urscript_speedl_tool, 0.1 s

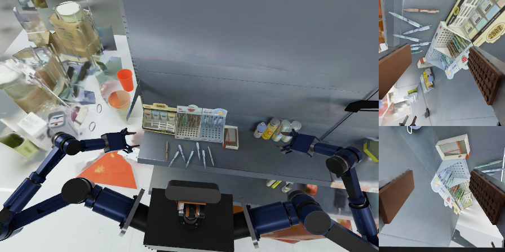R 463 936 522, -39 71 59, -50 38 -78, 59. L -252 979 536, 53 69 49, -29 -39 87, 59. Camera 1272, 2 84 54, 100 -2 0

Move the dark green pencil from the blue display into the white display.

speedl(in_tool([-0.060, 0.073, 0.154, -0.33, -0.42, 1.80]), a=5) # right
rq_move(52) # right
speedl(in_tool([-0.127, -0.045, 0.189, 0.24, -0.50, -1.98]), a=5) # left
rq_move(53) # left
